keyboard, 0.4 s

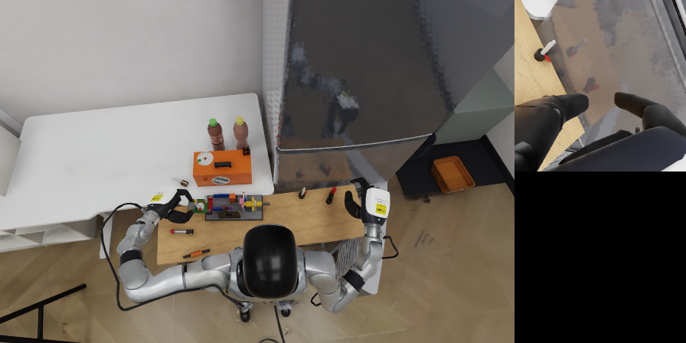R 326 899 405, -41 51 76, 33 -69 65, 30, tips -19 101 188, -19 144 196, -18 101 111, -38 101 107, -57 105 101. L -254 971 362, 66 75 9, -5 -8 100, 29, tips 10 99 190, 12 144 195, 12 102 112, 31 108 109, 50 113 101. Camera 1120, -1 89 46, 100 1 0

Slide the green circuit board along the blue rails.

R> z6 L> d15 f15 w38 i2 l2 x29
